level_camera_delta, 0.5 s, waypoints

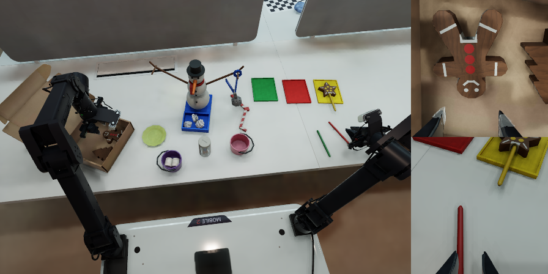R 531 776 464, -32 57 76, 92 -1 39, 22. L -420 758 477, -1 100 0, -18 0 -98, 44. Camera 824, -2 87 49, 100 2 0

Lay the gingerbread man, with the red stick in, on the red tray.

R496499479500492503501 L500500500500500500499
